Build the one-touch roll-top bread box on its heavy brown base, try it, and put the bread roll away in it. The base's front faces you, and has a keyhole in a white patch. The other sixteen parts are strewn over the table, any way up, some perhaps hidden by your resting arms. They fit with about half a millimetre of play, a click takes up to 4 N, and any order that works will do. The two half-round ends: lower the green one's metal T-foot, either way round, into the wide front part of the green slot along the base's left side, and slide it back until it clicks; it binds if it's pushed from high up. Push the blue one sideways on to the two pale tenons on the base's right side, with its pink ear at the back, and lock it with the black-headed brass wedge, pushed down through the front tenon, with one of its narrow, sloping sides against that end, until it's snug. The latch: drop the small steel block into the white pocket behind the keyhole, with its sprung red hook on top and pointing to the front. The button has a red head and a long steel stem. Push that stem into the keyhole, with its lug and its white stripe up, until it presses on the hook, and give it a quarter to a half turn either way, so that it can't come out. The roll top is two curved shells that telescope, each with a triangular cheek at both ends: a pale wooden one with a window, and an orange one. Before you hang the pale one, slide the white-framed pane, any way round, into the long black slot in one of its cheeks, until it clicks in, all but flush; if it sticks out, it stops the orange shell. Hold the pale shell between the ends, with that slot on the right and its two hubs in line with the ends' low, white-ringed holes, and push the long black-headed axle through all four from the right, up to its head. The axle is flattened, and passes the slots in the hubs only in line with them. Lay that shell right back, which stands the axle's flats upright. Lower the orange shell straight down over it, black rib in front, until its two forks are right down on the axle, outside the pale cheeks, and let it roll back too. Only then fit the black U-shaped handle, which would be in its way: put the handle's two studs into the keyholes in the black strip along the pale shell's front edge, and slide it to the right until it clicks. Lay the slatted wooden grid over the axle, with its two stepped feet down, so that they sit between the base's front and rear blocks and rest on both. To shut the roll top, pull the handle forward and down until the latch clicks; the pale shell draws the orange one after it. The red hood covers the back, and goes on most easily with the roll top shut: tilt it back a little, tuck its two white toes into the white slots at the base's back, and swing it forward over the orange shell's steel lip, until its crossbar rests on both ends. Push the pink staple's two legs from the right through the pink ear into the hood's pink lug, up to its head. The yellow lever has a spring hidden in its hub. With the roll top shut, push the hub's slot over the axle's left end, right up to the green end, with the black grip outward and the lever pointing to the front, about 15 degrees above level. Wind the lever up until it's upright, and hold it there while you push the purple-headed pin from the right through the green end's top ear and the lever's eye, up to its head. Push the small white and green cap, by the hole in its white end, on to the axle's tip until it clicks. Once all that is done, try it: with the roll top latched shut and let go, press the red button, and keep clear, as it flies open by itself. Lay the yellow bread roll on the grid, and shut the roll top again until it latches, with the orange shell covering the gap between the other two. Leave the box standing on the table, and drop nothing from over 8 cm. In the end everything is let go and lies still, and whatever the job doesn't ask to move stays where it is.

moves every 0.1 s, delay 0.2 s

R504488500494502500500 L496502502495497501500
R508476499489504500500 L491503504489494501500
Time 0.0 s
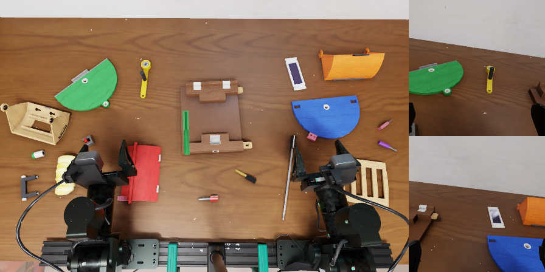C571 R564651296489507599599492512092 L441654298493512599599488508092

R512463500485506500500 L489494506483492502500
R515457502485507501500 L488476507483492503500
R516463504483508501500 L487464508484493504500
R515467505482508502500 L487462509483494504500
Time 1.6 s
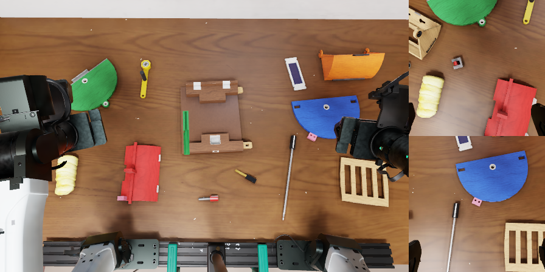C571 R580633298506585553599500489092 L432637300485588545597504523092

R509497503496504500500 L495490498500501498500
R509497504497504500500 L496490498500501498500
R508497503497504500500 L496490497500500498500
R508496503497504500500 L495490498500500498500
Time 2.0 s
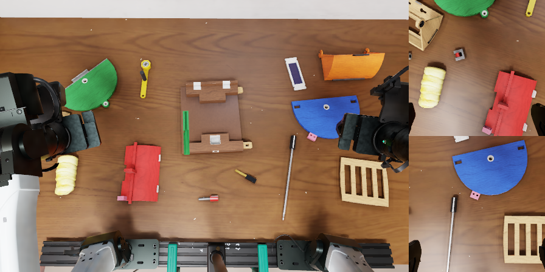C571 R581633298506588547599500487092 L430636297487590541597502525092

R508496503498504499500 L496490500
R507495503500503499500 L497491502
R506495502500503499500 L498491503
R506494502501503499500 L499491504
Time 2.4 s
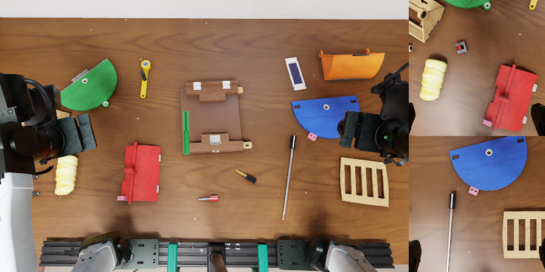C571 R582634298506590543599500485092 L429636295489592538597501526092

R505494503501503499500 L499491504
R505494503501503499500 L499491504
R505496502 L499491504
R503498500 L499493503
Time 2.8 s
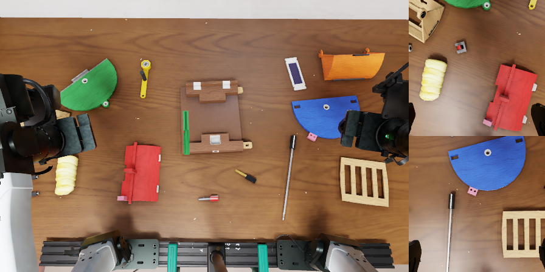C571 R582633299507590543599500484092 L429636295489592538597501526092

L499496502
hold
hold
hold
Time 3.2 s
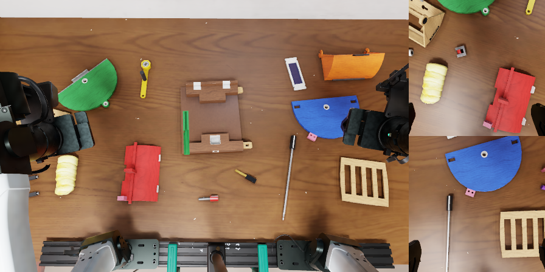C571 R583633299508590543598500482092 L429634296489591540597500525092

hold
L498500502497505502500
L496501504494511504500
L492507509492517507500
L491513512491521508500
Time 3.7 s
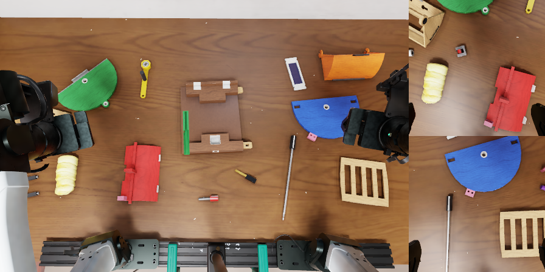C571 R583633299508590543598500482092 L428633297490592539597501523092

L490518513490523508500
L489520515490525508500
L488522516491526508460
L488523516492526508460
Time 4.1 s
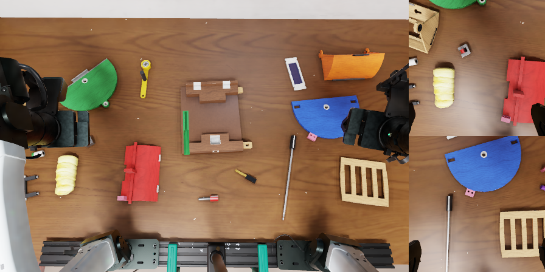C571 R583633299508590543598500482092 L426638300492595530600508503092

L488525514492526507471
L488527512491526507490
L488531510490527506495
L489533509490527505500
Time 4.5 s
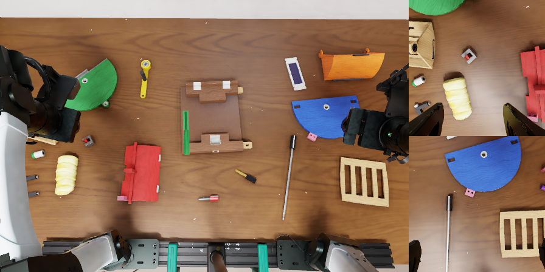C571 R583633299508590543598500482092 L422646305493597523596513477045

L489536507489527505500
L489539505489527504500
L490542502489527503500
L490544499488527503500
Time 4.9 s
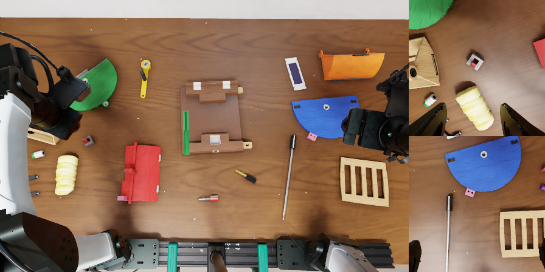C571 R583633299508590543598500482092 L419655310495598517586513451043

L492547497488528502500
L493546496488526501500
L495535493490520501500
L496531492492516501500
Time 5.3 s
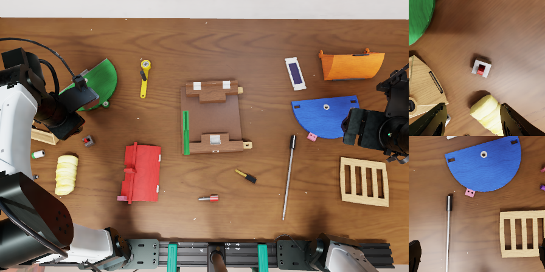C571 R583633299508590543598500482092 L416667313497600509570509430042

L497527493494513501500
L498528492493512500500
L499527490493510500500
L499524490494507500500
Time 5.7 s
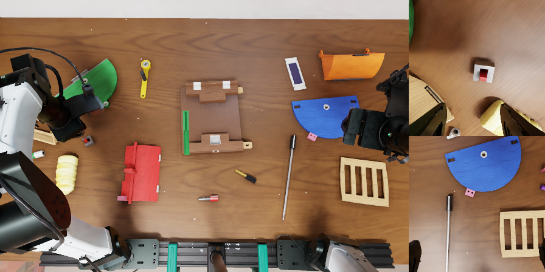C571 R583633299508590543598500482092 L414674313498600505558505419042

L500521490495504500500
L500520491496502500500
L500520491496502500500
L501520490495501500500
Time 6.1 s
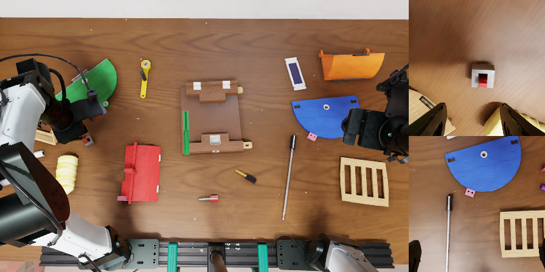C571 R583633299508590543598500482092 L413679313498600503552504415042

L501519490495501500500
L501516490496501500500
L501513491496500500500
L502511490496500500500
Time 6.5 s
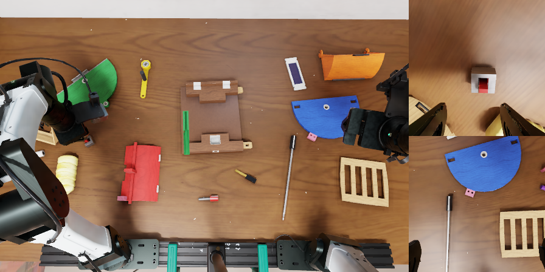C571 R583633299508590543598500482092 L413682313498600503551503414042

L502510491496500500500
L501510491496500500500
L501510491496500500500
L501509492497500500500
L501505495
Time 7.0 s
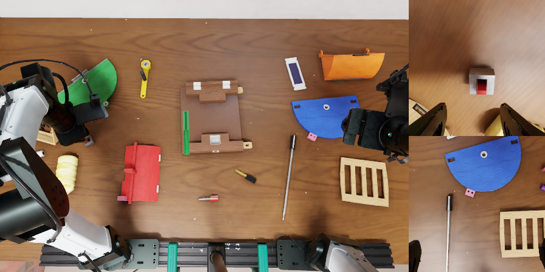C571 R583633299508590543598500482092 L413683312499600501551502414042

L500502498
hold
hold
L500503500
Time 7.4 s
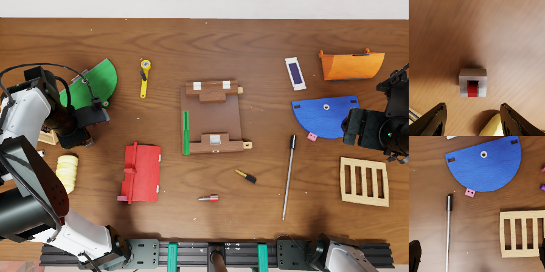C571 R583633299508590543598500482092 L414684310499600499551500414042

L499506501500501499500
L499509500
L500510500
L501506499
L501506500
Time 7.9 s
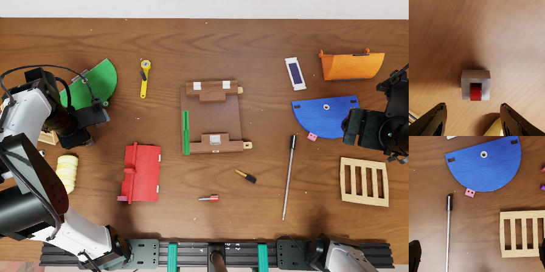C571 R583633299508590543598500482092 L413686311498600499550500413042

L501507501
L502506500
L502506499
L501507500
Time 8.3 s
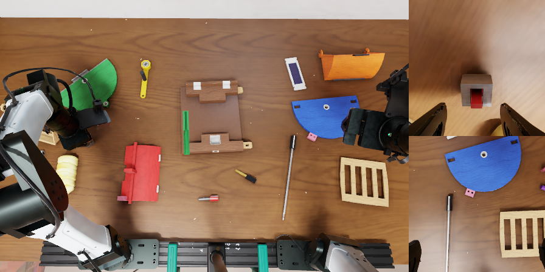C571 R583633299508590543598500482092 L413689311498600499550500413042

L501506500
L502504499
hold
hold
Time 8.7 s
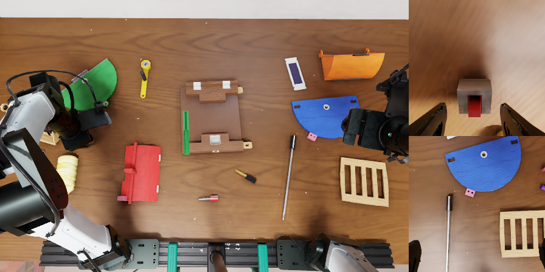C571 R583633299508590543598500482092 L413690311498600499550500413042

hold
L501500501501500498460
L501500501501500498460
L502500501501500498483
L502500501500500499493
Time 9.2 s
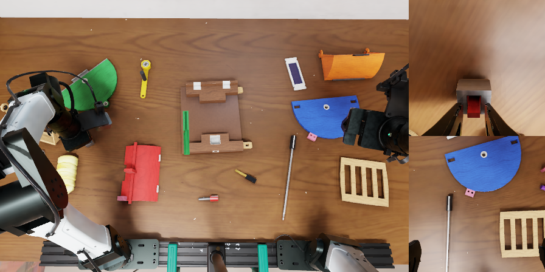C571 R583633299508590543598500482092 L413691310499600499550500413013

L502500501500500499493
L502500501500500499493
L503494501
L504489501
L503475503
L502460505
L498463512505501502493
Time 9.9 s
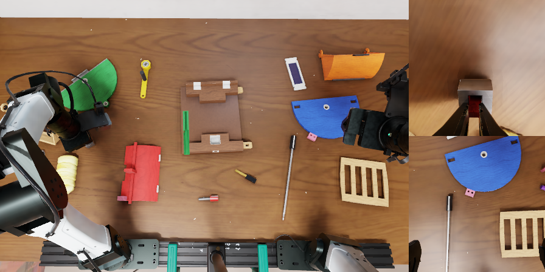C571 R583633299508590543598500482092 L414690309500600497550497413009

L496470515508501503493
L498478511507501503493
L498481509506501503493
L498481508506501503493
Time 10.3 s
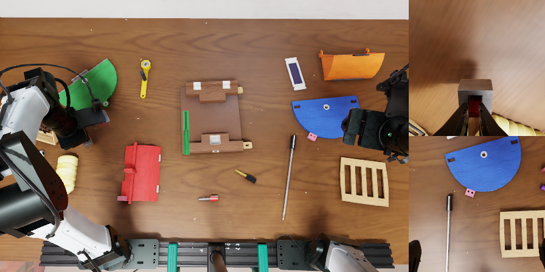C571 R583633299508590543598500482092 L414685309502600495550495414009

L498481508506501503493
L498484508505500502493
L499490506503500501493
L500497502
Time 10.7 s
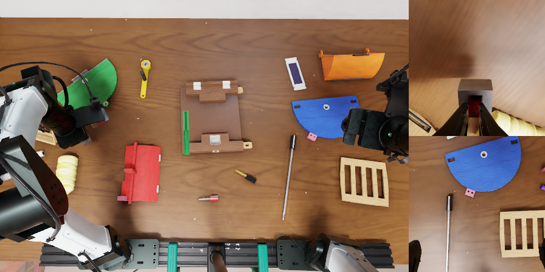C571 R583633299508590543598500482092 L414682310501600498550498413009

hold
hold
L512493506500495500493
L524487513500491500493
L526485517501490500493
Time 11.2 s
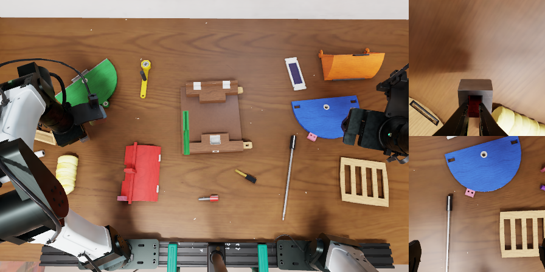C571 R583633299508590543598500482092 L413681311500600500550500413009

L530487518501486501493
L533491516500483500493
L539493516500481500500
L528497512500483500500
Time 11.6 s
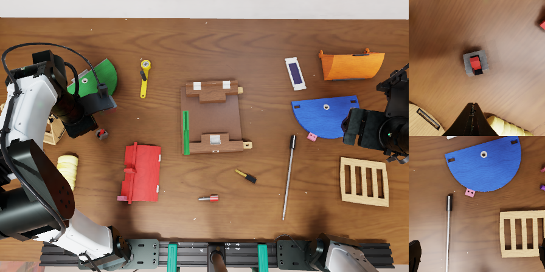C571 R583633299508590543598500482092 L421676315500600500554500416000

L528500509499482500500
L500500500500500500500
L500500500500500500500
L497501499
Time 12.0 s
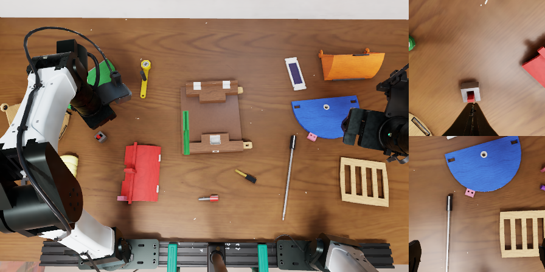C571 R583633299508590543598500482092 L432673319500600501565501424000

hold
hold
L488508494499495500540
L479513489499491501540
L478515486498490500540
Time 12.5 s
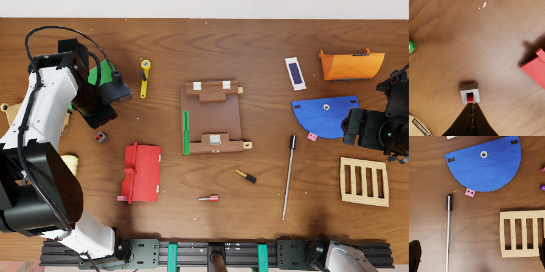C571 R583633299508590543598500482092 L433673320500600502564501423009

L481519485497491500519
L486521487497493500510
L488521486497493500500
L489520487497494500500
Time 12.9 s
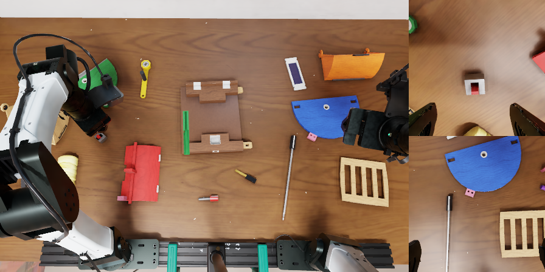C571 R583633299508590543598500482092 L427675318500600502569501428058

L491517488497494500500
L494516490497495500500
L496517491497496500500
L497518492497497500500
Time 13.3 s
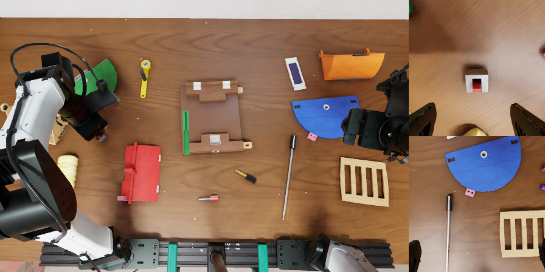C571 R583633299508590543598500482092 L424679316500600502573501431059

L497519491497497500500
L497520491496497500500
L497518490496497500500
L497516491496497500500
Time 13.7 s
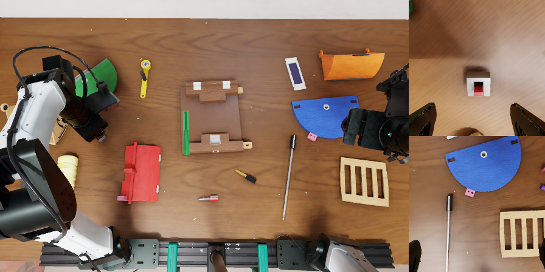C571 R583633299508590543598500482092 L423681316500600503573502432059

L497515490496497500500
L497514491496497500500
L497514491496497500500
L497513491496497500500
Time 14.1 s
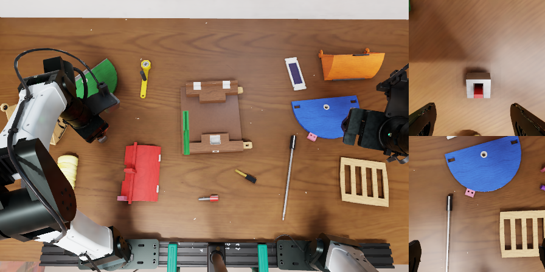C571 R583633299508590543598500482092 L423682316500600503573503432059

L498511492496498500500
L498509495497499500500
L499507497
L499505498
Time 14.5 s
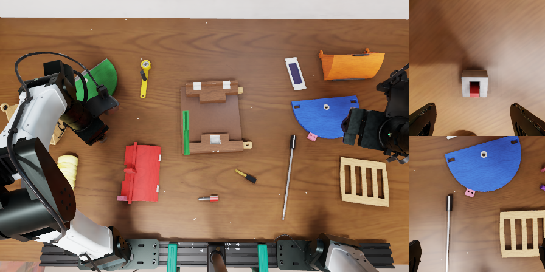C571 R583633299508590543598500482092 L423683314500600502574501433059

L499502499
hold
hold
hold
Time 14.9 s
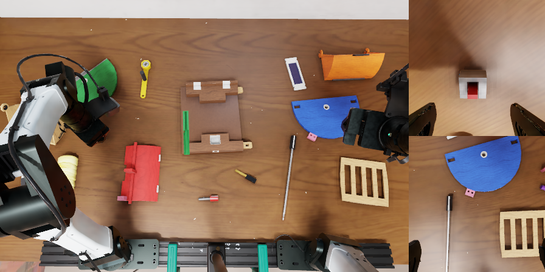C571 R583633299508590543598500482092 L423685314500600500575500434059

L500503501
L500506502500499499500
L500509501
L500510500
L501510500
L501509499
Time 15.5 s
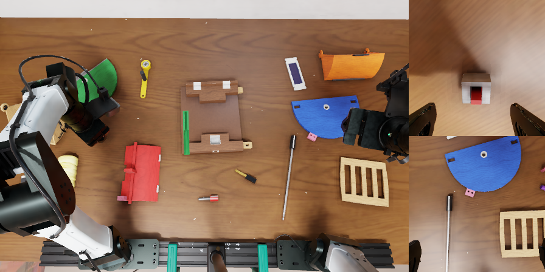C571 R583633299508590543598500482092 L422687314500600500575500434059

L502509499
L502509499
L502507500
L502507499
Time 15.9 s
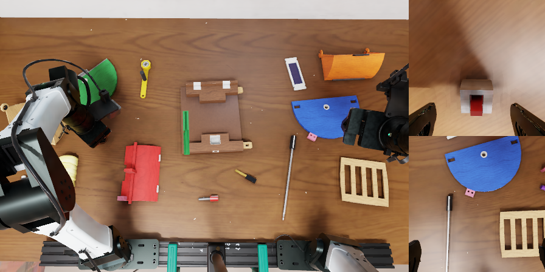C571 R583633299508590543598500482092 L422690314500600500575500434059

L502507500
L502506499
L502503499
L502501500
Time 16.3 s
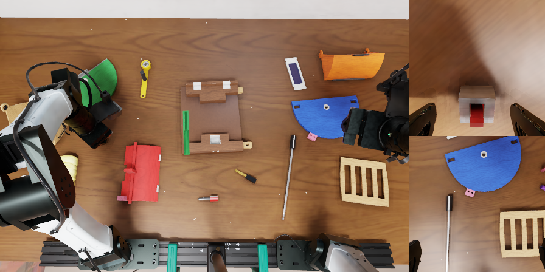C571 R583633299508590543598500482092 L422692314500600500575500434059

hold
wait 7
L501500501500500500460
L501500501500500500460
L501499500500500500477
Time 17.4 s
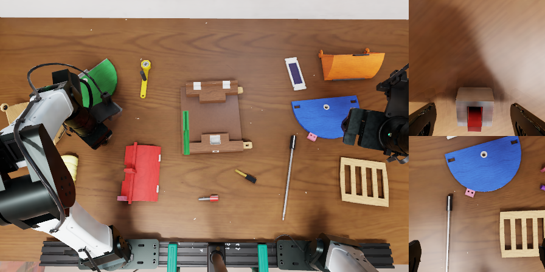C571 R583633299508590543598500482092 L422693314500600500575500434048

L501499500500500500489
L501499500500500500490
L501499500500500500490
L501494500
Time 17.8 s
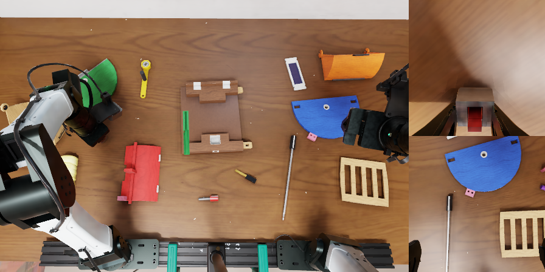C571 R583633299508590543598500482092 L422693314500600500576500435026

L500488500
L500474502
L499460504
L497462511506501502490
L496470515508501502490
L497479511507501502490
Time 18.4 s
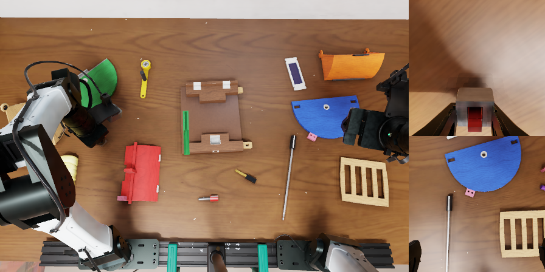C571 R583633299508590543598500482092 L423689311502600494576494435026

L498483508505501501490
L498484507505501502490
L498484508505501502490
L498485508505501502490
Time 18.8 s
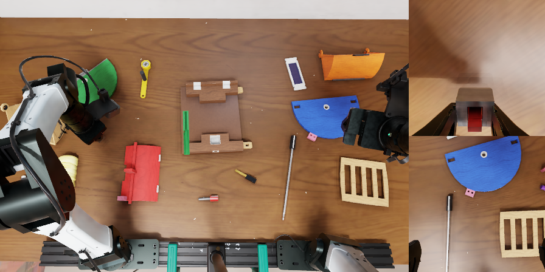C571 R583633299508590543598500482092 L423687312501600496576496435026

L498490505503500501490
L499495502
hold
hold
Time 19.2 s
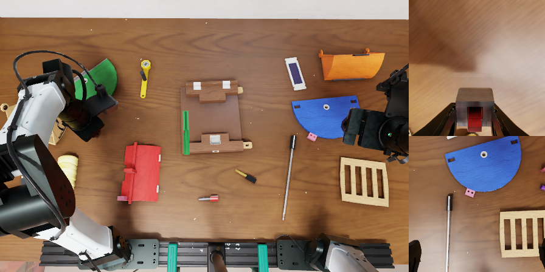C571 R583633299508590543598500482092 L422683314500600500576500435026

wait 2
L512494505500497500490
L525488510500494500490
L529486513501492500490
L534488514501489500490
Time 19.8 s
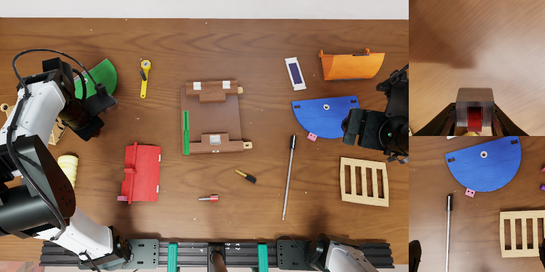C571 R583633299508590543598500482092 L424682315500600499576499435026

L535491512500486500490
L540492513500484500490
L530497509500486500490
L531500506499485500490
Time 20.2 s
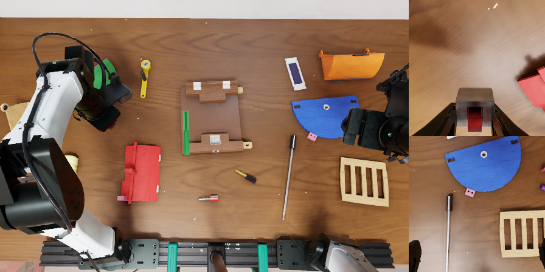C571 R583633299508590543598500482092 L435677319500600501580500440026

L534502504498485500490
L541501506498485500490
L531504505497487500490
L531507502496485500490
